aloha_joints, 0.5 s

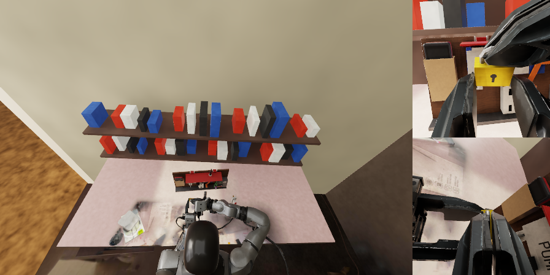R joints -85 -55 70 -26 49 18 8, 274 78 165, 28 88 -39, 82 -1 57, 4. L joints 5 12 -28 -30 11 -4 31, 285 83 136, 95 1 33, 2 -100 -4, 30. Camera -69 12 1021, 70 1 -72, 4 -100 3
[0.089, 0.217, -0.483, -0.520, 0.188, -0.062, 0.541, 0.38, -1.487, -0.960, 1.213, -0.450, 0.862, 0.315, 0.136, 0.04]

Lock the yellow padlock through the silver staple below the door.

[0.089, 0.217, -0.486, -0.520, 0.188, -0.064, 0.541, 0.23, -1.518, -0.992, 1.187, -0.508, 0.919, 0.355, 0.126, 0.00]
